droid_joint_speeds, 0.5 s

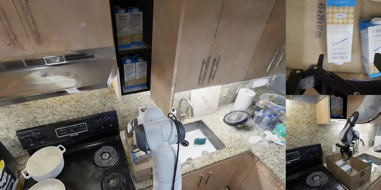R joints 4 19 -4 -125 6 147 73, 576 -1 157, 4 3 -100, 97 23 4, 86. Camera -253 157 1198, 81 -15 -57, -18 -98 -1

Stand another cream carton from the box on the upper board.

[-0.11, 0.30, 0.10, 0.08, 0.15, 0.18, -0.14, 0.00]
